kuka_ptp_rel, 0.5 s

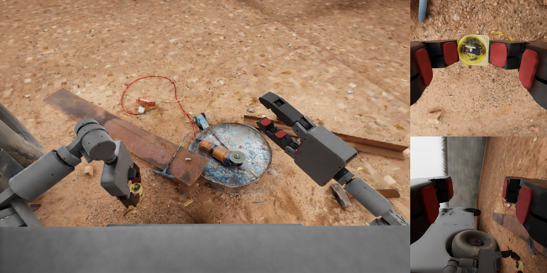R joints 78 -71 66 103 -45 6 -42, 614 -210 454, 85 53 -5, 3 -15 -99, 106. L joints -109 -81 136 -93 -22 100 36, 466 314 80, -2 -2 -100, -100 -7 3, 24. Torso joints 25. Base. Camera 139 0 951, 59 0 -80, 0 -100 0

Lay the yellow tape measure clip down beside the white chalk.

R: PTP_REL {A1 4.19, A2 3.05, A3 1.75, A4 -1.79, A5 -25.14, A6 23.25, A7 24.34}
L: GRIP(14.2)
